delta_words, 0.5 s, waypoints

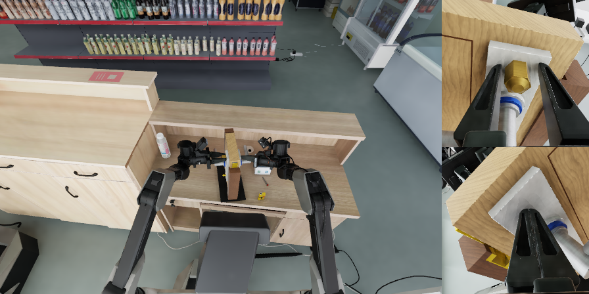R 98 732 568, -92 20 33, 39 52 76, 0. L 9 727 565, 99 0 11, 11 -24 -97, 31. Camera 1013, 0 76 65, 100 0 0

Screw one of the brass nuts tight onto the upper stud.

R left 6 near 4 ccw 1 L down 1 away 1 tipnear 7 tipright 1 close 31
